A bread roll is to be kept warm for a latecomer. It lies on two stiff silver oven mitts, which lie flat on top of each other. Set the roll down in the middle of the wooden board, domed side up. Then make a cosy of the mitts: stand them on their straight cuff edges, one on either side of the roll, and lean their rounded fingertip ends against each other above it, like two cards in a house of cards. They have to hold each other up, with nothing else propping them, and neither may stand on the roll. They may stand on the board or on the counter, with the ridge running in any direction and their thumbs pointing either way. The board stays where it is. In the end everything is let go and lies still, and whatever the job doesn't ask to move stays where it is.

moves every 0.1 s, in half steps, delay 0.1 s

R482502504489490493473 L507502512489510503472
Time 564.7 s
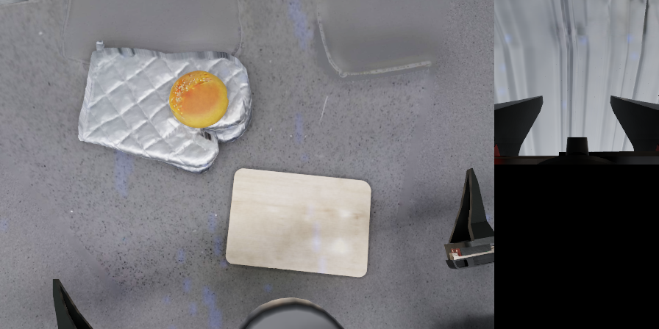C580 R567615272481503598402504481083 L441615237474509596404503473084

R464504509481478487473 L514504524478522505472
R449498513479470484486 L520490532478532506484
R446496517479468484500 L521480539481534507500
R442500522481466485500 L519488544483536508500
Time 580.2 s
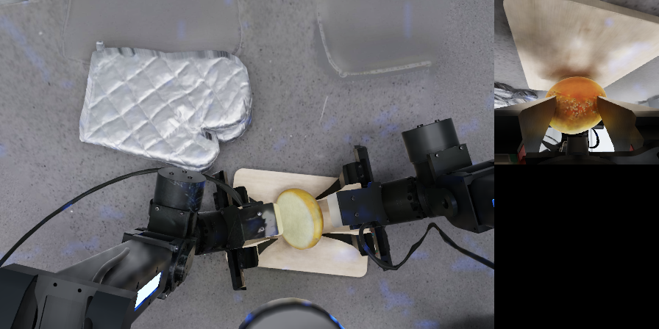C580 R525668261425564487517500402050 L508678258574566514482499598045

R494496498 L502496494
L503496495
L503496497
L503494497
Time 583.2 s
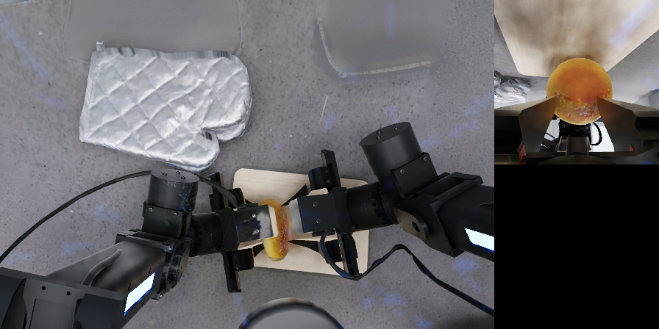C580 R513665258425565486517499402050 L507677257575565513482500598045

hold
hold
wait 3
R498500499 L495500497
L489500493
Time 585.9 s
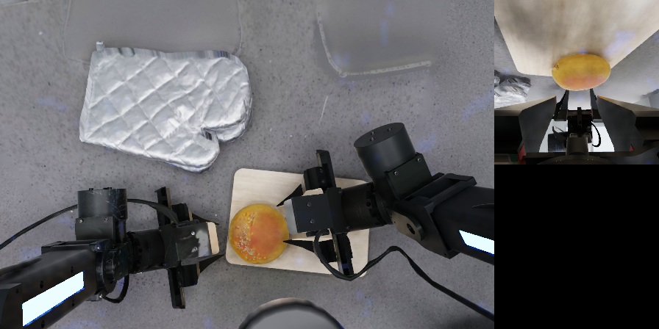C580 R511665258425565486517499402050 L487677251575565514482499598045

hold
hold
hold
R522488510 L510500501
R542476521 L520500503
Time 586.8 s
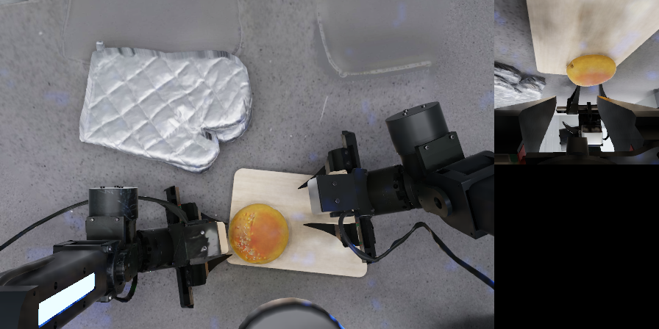C580 R519659265426567490512499401054 L492677251576564513483500599045

R499490541493530480510 L525504509
R497492541492532477500 L530506510
R496492540492534477500 L534506513
R497490543494536478500 L535506516
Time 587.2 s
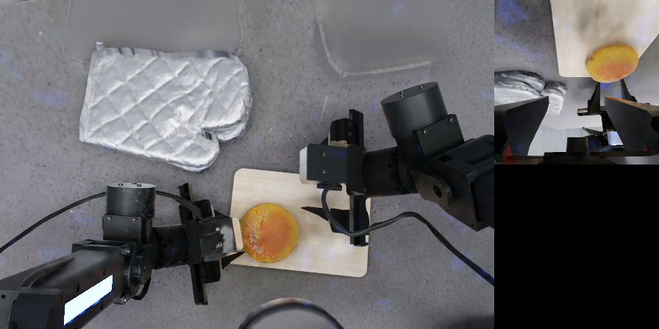C580 R518657273435576501494496400068 L497676253576564513483500599045

R497492541494536478500 L535504518
R497492543494536476500 L533504517
R500496525496522484500 L520506511
R503500519495520486500 L514506508
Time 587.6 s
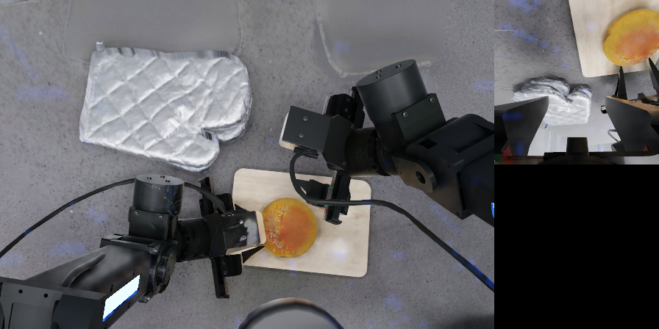C580 R517654281447584512474497404068 L504676255576564513484500599045

R502500523493522486500 L513506507
R497498526496522484500 L512504509
R501502513496514491500 L506506508
R502504509496510491500 L505506505
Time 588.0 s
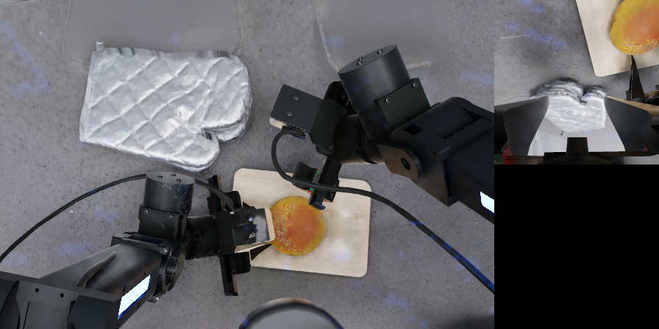C580 R517653285455588516462497407068 L506676256576564513483500599045

R503502513498512491500 L505506505
R500500516498512491500 L504504507
R500500515498512491500 L505504505
R500500515498512491500 L505506505
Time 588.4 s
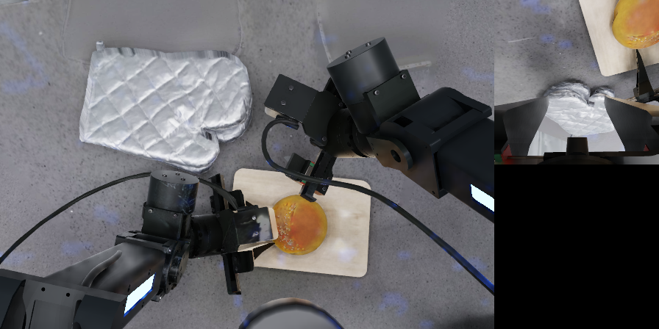C580 R516653288460590518456499410068 L507676256576564513483500599045

R501502513498512491500 L505506505
R502504507497508495500 L503506505
R504504501 L501504504
R502504501 L499504504
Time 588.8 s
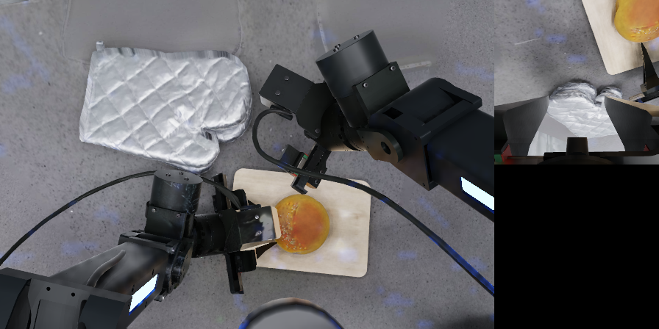C580 R516652290465591519451500413068 L508677256576564513483500599045

R501504502 L499504504
R501504502 L499504504
L499504504
hold
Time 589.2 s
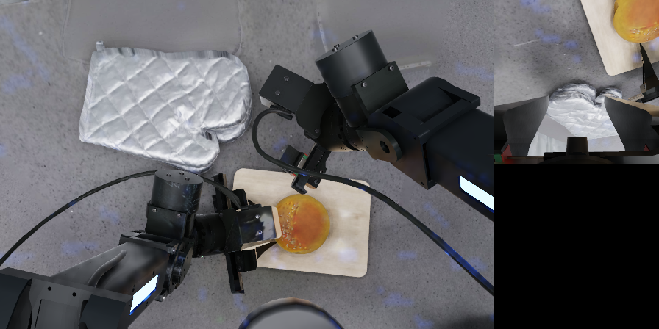C580 R516653290465592519451499413068 L508677256575565513483500598045

hold
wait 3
L484494498
L470488494
L459468491
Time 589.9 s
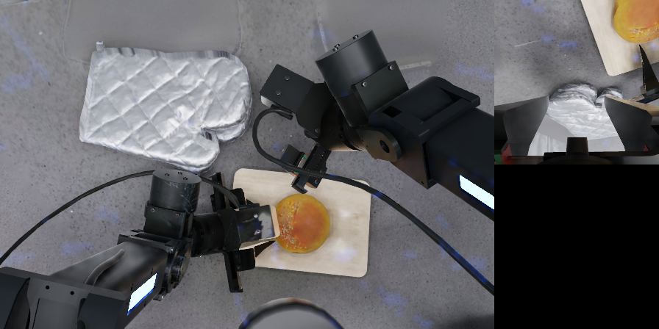C580 R517653290465592519451499413068 L506677257574565514482500598045

L461450490
L468452496496492491539
L475464500491484487539
L479476509488474482526
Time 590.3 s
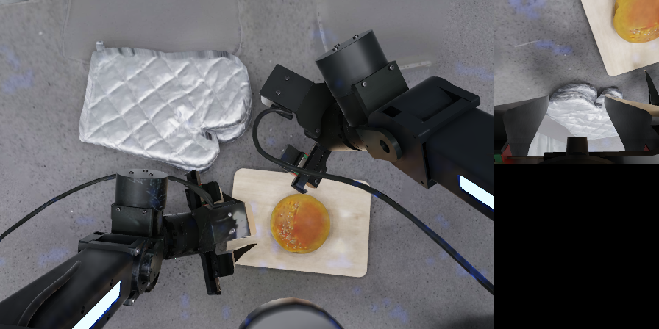C580 R517653290465592519451499413068 L499670257575564517478501597067

L482478520489468480507
L481480524489464478500
L482480528489464478500
L482480528487464478500
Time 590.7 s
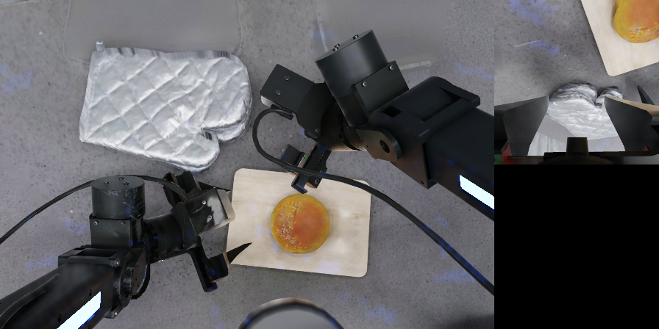C580 R517653290465592519451499413068 L494667261577557530456513589082

L480480528487464478500
L479484525487464478500
L479484525488464476500
L479486525489462478500
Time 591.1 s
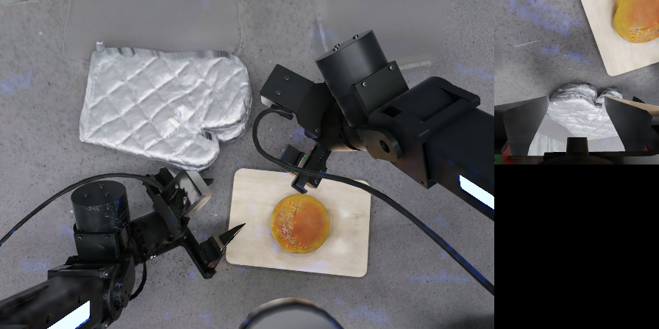C580 R517653290465592519451499413068 L490664266575550543439527575082

L478486527489462478500
L475486531489462478500
L473486530491462479500
L474486528491462479500
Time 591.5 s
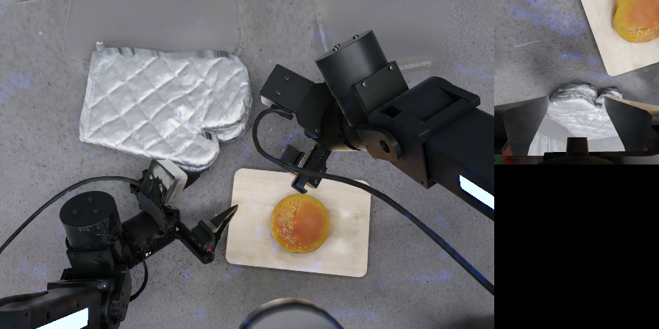C580 R517653290465592519451499413068 L487663270570545555429539559082

L476486529491462479500
L474486528491462479500
L474488526491462479500
L474488526491462479500
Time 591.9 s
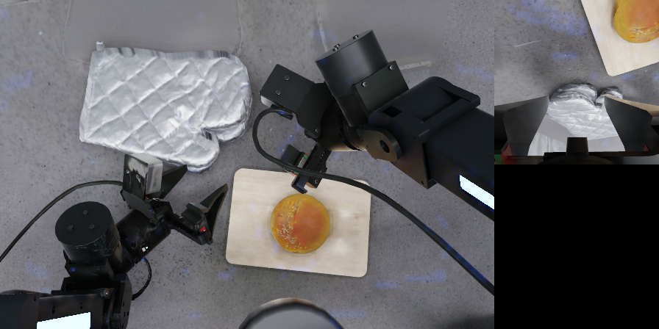C580 R517653290465592519451499413068 L483661274561540568424552538082

L476488527491462479500
L475488524491462479500
L475490522491460479500
L473490524493460480500
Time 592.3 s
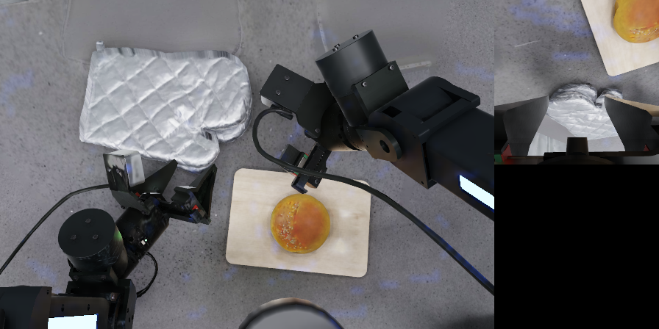C580 R517653290465592519451499413068 L479660279549538578425564516082

L473490524493460480500
L473492524493460480500
L473492522491462479500
L472490521491462479500
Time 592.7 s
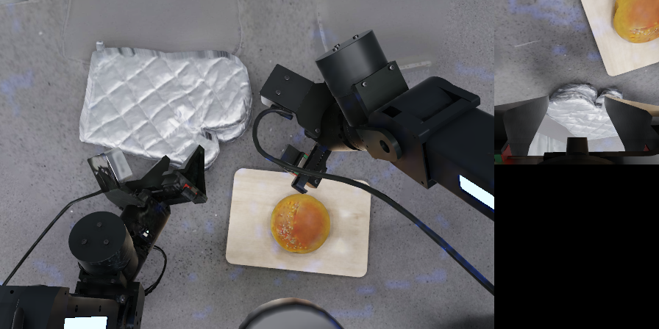C580 R517653290465592519451499413068 L474659283532538587434575492082

L472492521491460479500
L473494522493460480500
L472494519491460481500
L470492519491460481500
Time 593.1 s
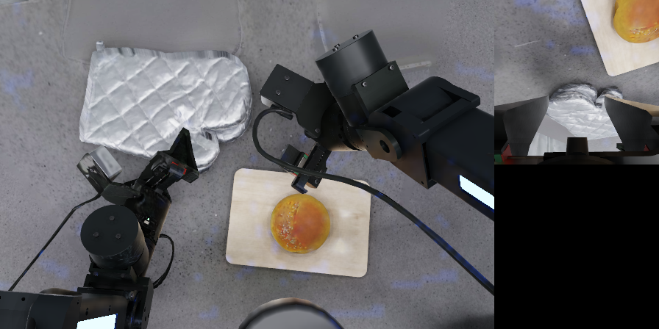C580 R517653290465592519451499413068 L471658287518540590447581475082

L470494519491460479500
L471498517491460479500
L473498518491460479500
L471498517493460480500
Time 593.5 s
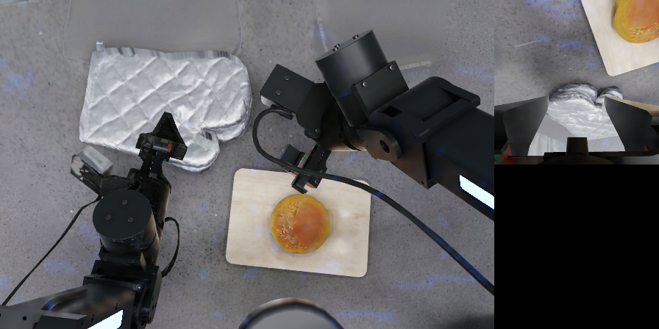C580 R517653290465592519451499413068 L466657291500544590468585458082

L471500515493460480500
L471502515493460480500
L471502515493460480500
L470504513493462481500
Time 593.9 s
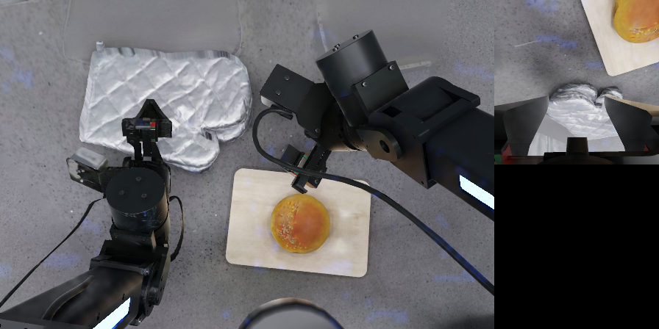C580 R517653290465592519451499413068 L462658294488548587489586450082

L475502510494468484500
L478502506495474486500
L485500502498484493500
L485500502497482495500
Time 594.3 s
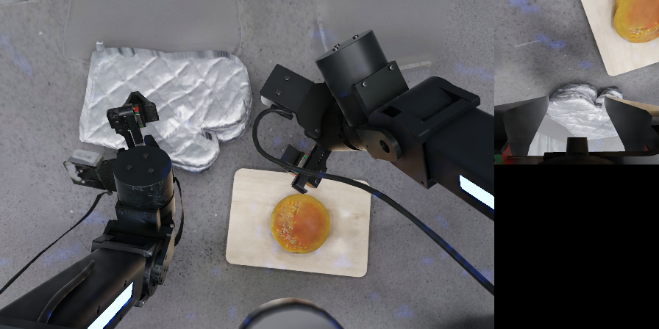C580 R517653290465592519451499413068 L459659296478553582507584447082

L482500506498480493500
L480500507496476491500
L481502503496480493500
L486504498497486497500
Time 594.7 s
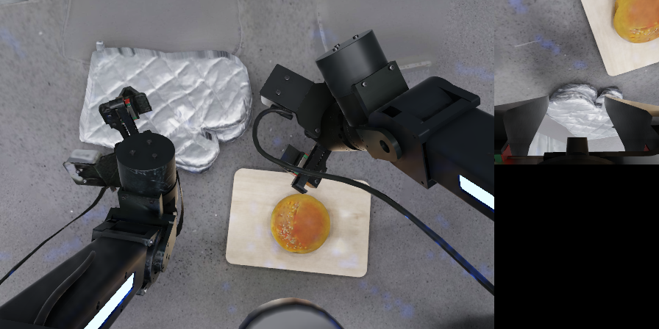C580 R517653290465592519451499413068 L457658298473556579518583447082

L491504495498494501500
L492502498
L492502498
L492502498
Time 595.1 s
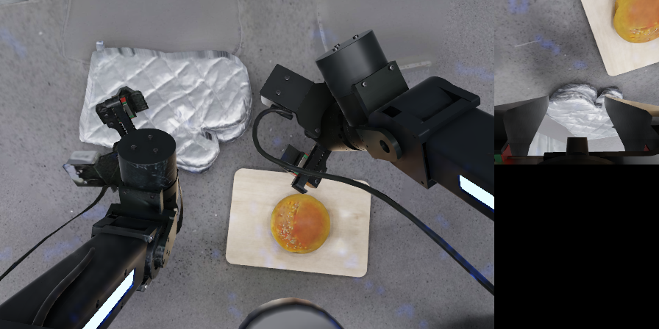C580 R517653290465592519451499413068 L457658298471557577521582447082

L494500498
L494500498
hold
hold
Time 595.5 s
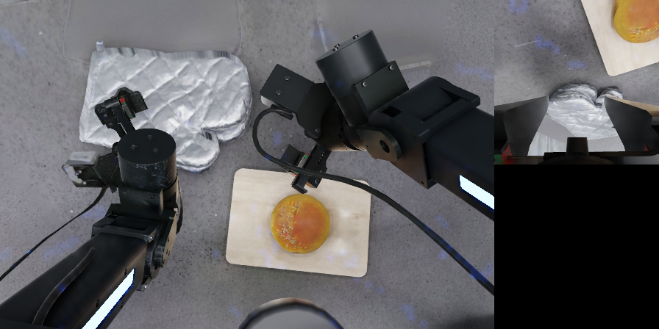C580 R517653290465592519451499413068 L456659298470557577520582447082

hold
hold
L501514498
L501526498
L500530494
